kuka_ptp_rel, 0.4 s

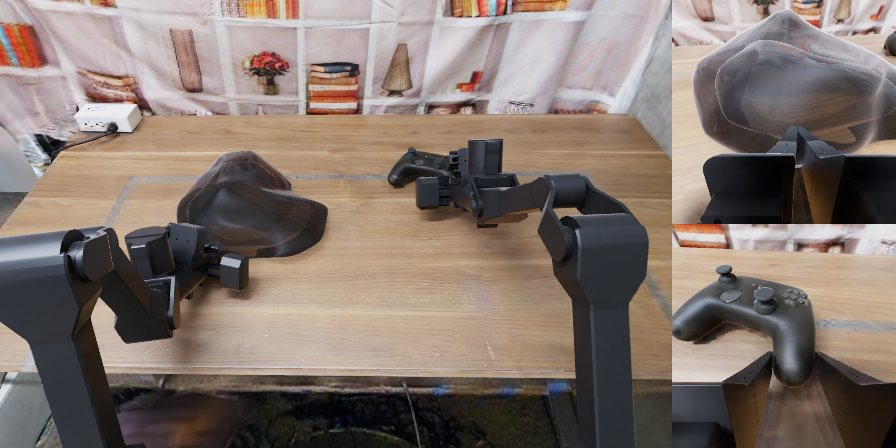R joints 3 136 88 15 -1 -1, 618 -221 27, 83 5 -55, 7 -100 0, 34. L joints 8 119 38 58 21 10, 458 252 25, 90 -24 -38, -26 -97 -1, 0. Camera -85 19 638, 70 1 -72, 0 -100 -1

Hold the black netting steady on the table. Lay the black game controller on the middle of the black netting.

R: PTP_REL {A1 0.12, A2 -1.68, A3 0.65, A4 -2.23, A5 0.09, A6 0.05}
R: GRIP(0.0)
L: PTP_REL {A1 -0.02, A2 -0.07, A3 0.19, A4 -0.27, A5 -0.03, A6 -0.01}
